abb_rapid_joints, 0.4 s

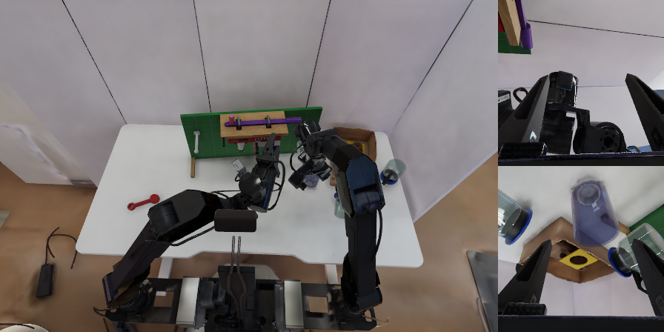R joints 18 122 -95 50 -13 -116, 399 -240 146, 28 -15 -95, 72 69 10, 85. L joints -62 129 -75 -72 46 -88, 362 -92 331, 94 -27 20, -14 23 96, 79. Camera -170 -31 992, 57 2 -82, 3 -100 0
T_ROB_R: MoveAbsJ [18.2,122.3,-94.9,49.6,-13.5,-116.0], vmax, fine, tool0;
T_ROB_R: g_MoveTo 84.9;
T_ROB_L: MoveAbsJ [-62.0,129.1,-75.2,-72.3,46.4,-87.6], vmax, fine, tool0;
T_ROB_L: g_MoveTo 79.3;

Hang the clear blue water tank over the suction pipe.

T_ROB_R: MoveAbsJ [17.2,131.2,-106.3,57.4,-13.0,-122.8], vmax, fine, tool0;
T_ROB_R: g_MoveTo 86.4;
T_ROB_L: MoveAbsJ [-62.0,129.1,-75.2,-72.5,46.4,-87.6], vmax, fine, tool0;
T_ROB_L: g_MoveTo 79.6;
